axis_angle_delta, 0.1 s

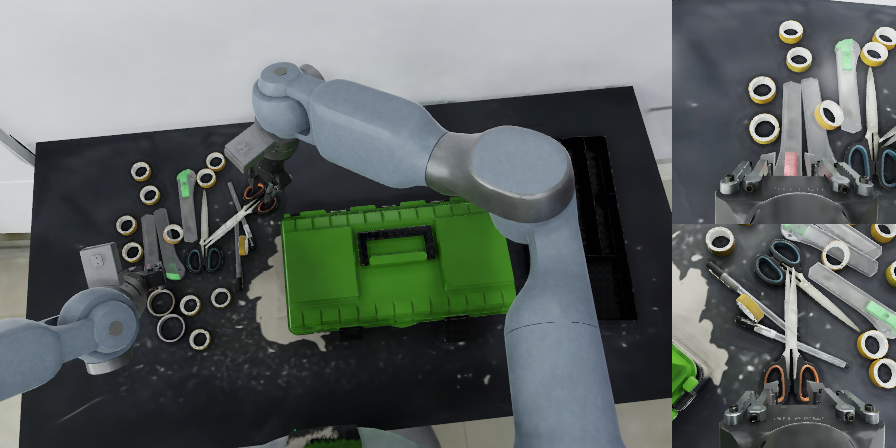R 528 82 26, -9 24 -97, 78 62 8, 31. L 412 292 20, 47 5 -88, 11 -99 0, 33. Camera 145 -18 1014, 30 -3 -95, -11 -99 0

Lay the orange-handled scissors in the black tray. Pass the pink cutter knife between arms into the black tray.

right position: -0.1 0.3 -1.4; rotation: 0.78 0.60 -0.17 0.1; gripper: 2.7
left position: 0.4 0.1 -0.8; rotation: 0.91 -0.28 -0.30 0.2; gripper: 2.9
